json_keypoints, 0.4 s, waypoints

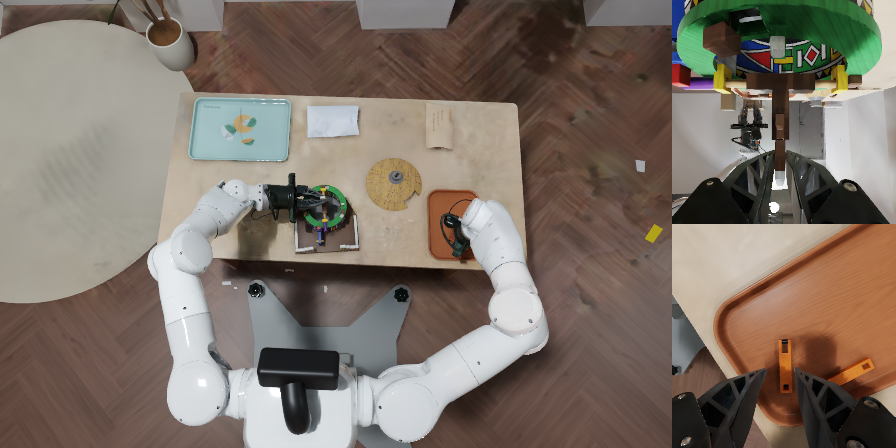R 428 -425 58, 0 2 -100, 88 -47 -1, 25. L 515 4 158, 11 -96 -26, 99 12 0, 8. Camera 112 -71 1398, 26 2 -97, 5 -100 -1
{"right": {"points": [427.4, -427.9, 177.8, 408.1, -414.4, 58.0, 447.8, -435.5, 57.6]}, "left": {"points": [501.7, 119.5, 188.9, 529.0, 5.9, 158.1, 501.5, 2.7, 158.0]}}

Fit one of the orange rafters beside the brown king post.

{"right": {"points": [426.8, -436.0, 174.6, 406.2, -425.8, 54.6, 447.2, -446.1, 54.6]}, "left": {"points": [502.0, 120.1, 189.2, 525.6, 6.1, 158.5, 505.8, 3.8, 158.4]}}
